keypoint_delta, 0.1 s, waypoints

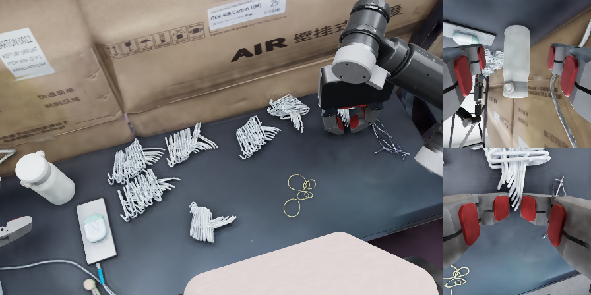R 317 884 442, 20 98 1, 98 -20 2, 14. L -447 803 221, 62 54 57, -68 0 73, 106. Camera 897, 0 92 40, 100 0 0

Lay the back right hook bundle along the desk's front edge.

R492501493505499498496500492 L500501499501498502501498502
